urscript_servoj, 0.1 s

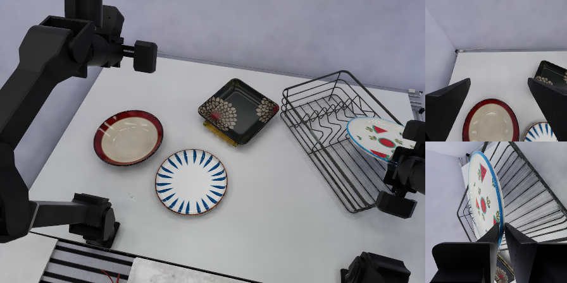R joints -4 45 47 -50 2 94, 235 -328 186, 66 -8 -75, -74 12 -66, 5. L joints -1 70 74 -44 -1 0, 353 304 283, 76 0 -64, -1 -100 -1, 86. Camera -126 7 709, 54 10 -84, 19 -98 1
servoj([-0.0709, 0.7850, 0.8146, -0.8773, 0.0370, 1.6361]) # right
rq_move(240) # right
servoj([-0.0157, 1.2192, 1.2947, -0.7751, -0.0121, 0.0075]) # left
rq_move(0) # left

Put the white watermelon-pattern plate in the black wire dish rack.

servoj([-0.0988, 0.8510, 0.8155, -0.8816, 0.0045, 1.6036]) # right
rq_move(255) # right
